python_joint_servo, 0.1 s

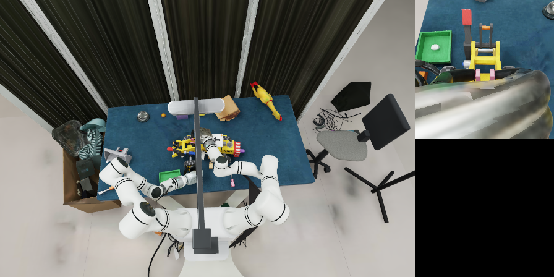R joints 57 -115 56 -95 169 -68 104, 446 57 156, -1 72 -70, 100 1 0, 24, tips -6 91 121, -20 114 148, -18 82 83, -33 77 73, -53 77 67. L joints -56 -91 6 -105 61 43 -238, 329 74 47, 69 20 -69, 0 -96 -27, 24, tips -5 94 135, 14 115 159, 19 77 104, 39 77 99, 54 76 80. Camera -154 7 1356, 45 -3 -89, -6 -100 0
right.servo_j([0.995, -2.011, 0.975, -1.664, 2.951, -1.181, 1.818])
right.gripper.move(0.024)
right.move_thumb(-0.006, 0.091, 0.121)
right.move_index(-0.020, 0.114, 0.148)
right.move_middle(-0.018, 0.082, 0.083)
right.move_ring(-0.033, 0.077, 0.073)
right.move_little(-0.053, 0.077, 0.067)
left.servo_j([-0.973, -1.594, 0.109, -1.827, 1.058, 0.745, -4.159])
left.gripper.move(0.024)
left.move_thumb(-0.005, 0.094, 0.135)
left.move_index(0.014, 0.115, 0.159)
left.move_middle(0.019, 0.077, 0.104)
left.move_ring(0.039, 0.077, 0.099)
left.move_little(0.054, 0.076, 0.080)

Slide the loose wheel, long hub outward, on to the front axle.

right.gripper.move(0.000)
right.move_index(-0.020, 0.113, 0.147)
left.servo_j([-0.978, -1.594, 0.106, -1.821, 1.061, 0.740, -4.169])
left.gripper.move(0.000)
